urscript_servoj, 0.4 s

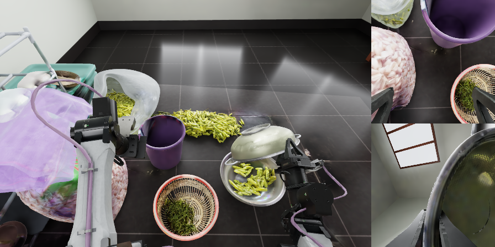R joints -6 38 15 41 -4 104, 291 -246 334, 95 -2 30, 30 22 -93, 13. L joints 12 75 91 -79 7 11, 279 270 306, 47 -2 -88, -1 -100 2, 90. Camera -104 69 820, 70 2 -71, 2 -100 -1
servoj([-0.0972, 0.6694, 0.2531, 0.7209, -0.0716, 1.8236]) # right
rq_move(219) # right
servoj([0.2166, 1.3101, 1.5890, -1.3776, 0.1195, 0.1895]) # left
rq_move(0) # left

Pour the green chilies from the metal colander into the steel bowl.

servoj([-0.0093, 1.0239, 0.8067, -0.0019, -0.0382, 1.4884]) # right
rq_move(255) # right
